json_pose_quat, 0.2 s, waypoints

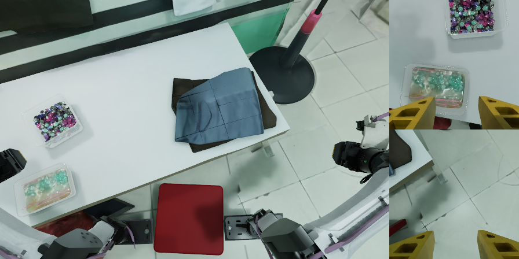R 190 -448 256, 43 -15 -89, -23 -97 5, 38. L 193 458 270, 43 24 -87, 50 -87 0, 38. Camera 55 -36 832, 36 0 -93, -4 -100 -1
{"right": {"position": [0.190, -0.448, 0.256], "rotation": [0.053, 0.966, -0.104, 0.229], "gripper": 0.038}, "left": {"position": [0.193, 0.458, 0.270], "rotation": [0.065, -0.934, -0.249, -0.247], "gripper": 0.038}}

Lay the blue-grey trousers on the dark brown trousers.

{"right": {"position": [0.193, -0.432, 0.258], "rotation": [0.016, 0.968, -0.088, 0.235]}, "left": {"position": [0.193, 0.457, 0.269], "gripper": 0.039}}
